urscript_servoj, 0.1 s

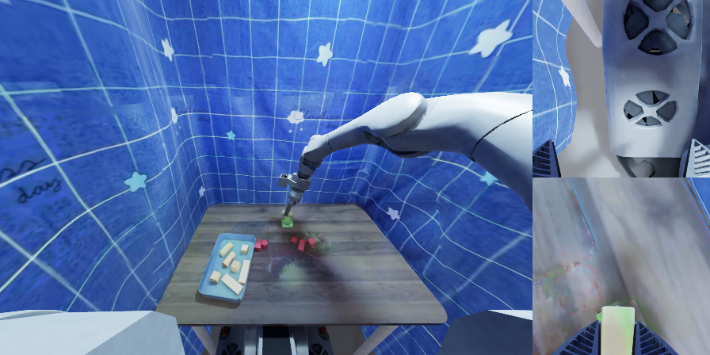R joints 35 -10 -144 -59 89 -30 39, 482 -77 97, 9 23 -97, 93 -37 0, 29. L joints 117 0 0 -106 -1 55 1, -89 241 -283, 7 2 -100, 1 -100 -2, 119. Base. Camera -122 23 648, 87 1 -49, 0 -100 -1
servoj([0.6055, -0.1787, -2.5143, -1.0353, 1.5496, -0.5257, 0.6874]) # right
rq_move(194) # right
servoj([2.0420, 0.0084, -0.0071, -1.8490, -0.0126, 0.9573, 0.0209]) # left
rq_move(2) # left
set_base([0.000, 0.000, 0.0000])

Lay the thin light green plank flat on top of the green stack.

servoj([0.6063, -0.1781, -2.5184, -1.0353, 1.5496, -0.5302, 0.6874]) # right
rq_move(217) # right
set_base([0.000, 0.000, 0.0004])
